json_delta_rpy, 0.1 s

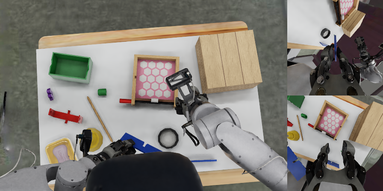R 366 -150 202, 48 20 -85, 38 -92 -1, 41. L 235 28 179, 38 -64 -66, 66 -31 69, 6. Camera 186 -9 1345, 17 -1 -99, -8 -100 0

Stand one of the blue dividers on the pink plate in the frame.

{"right": {"position": {"x": 0.4, "y": -0.4, "z": 0.5}, "rotation": {"roll": -0.2, "pitch": -0.2, "yaw": 0.1}, "grip": 0.35}, "left": {"position": {"x": 1.3, "y": 1.0, "z": 3.2}, "rotation": {"roll": -2.1, "pitch": -3.3, "yaw": -1.1}, "grip": 0.00}}
